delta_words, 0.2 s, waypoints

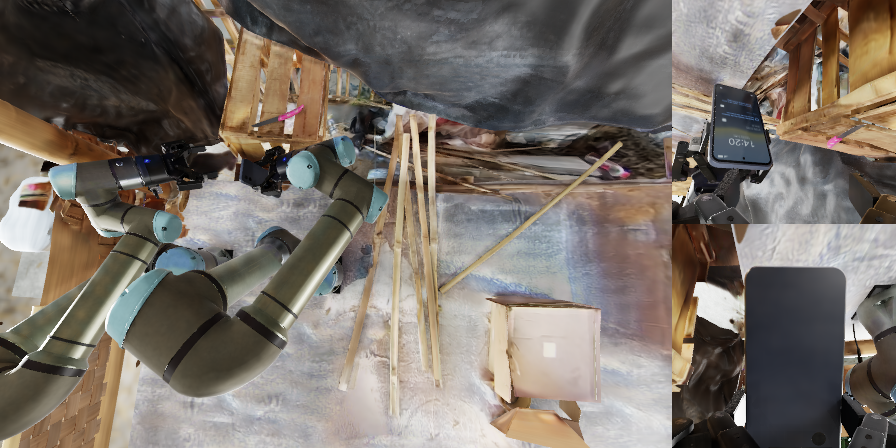R -267 754 268, -87 49 -3, -2 -10 -99, 76. L -376 691 293, 78 50 37, -48 10 87, 87. Camera 984, -3 99 16, 100 3 0

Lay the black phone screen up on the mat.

R left 1 up 32 away 3 tipaway 4 ccw 5 tipleft 12 close 41 L right 40 down 34 near 18 tipaway 6 cw 14 tipright 5
